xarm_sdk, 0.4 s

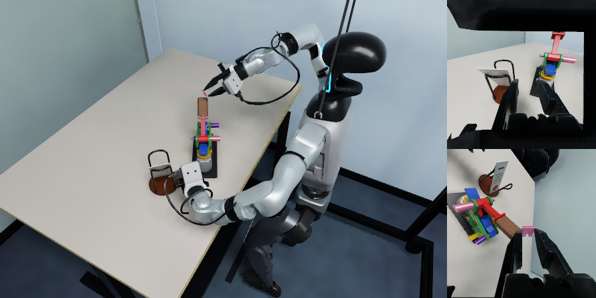R 342 67 284, 65 54 -53, 58 9 81, 19. L 296 269 142, 76 -63 -16, -63 -77 0, 32. Camera -94 711 843, 35 -59 -73, -86 -52 1
right.set_servo_cartesian([342.3, 67.4, 284.4, 123.0, -14.8, 120.3])
right.set_gripper_position(202)
left.set_servo_cartesian([296.1, 268.6, 142.2, 178.4, -80.6, -37.7])
left.set_gripper_position(331)

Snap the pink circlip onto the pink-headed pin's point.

right.set_servo_cartesian([333.3, 108.0, 299.0, 120.6, -29.8, 107.5])
right.set_gripper_position(0)
left.set_servo_cartesian([296.3, 268.4, 142.3, 178.3, -80.6, -37.6])
left.set_gripper_position(350)
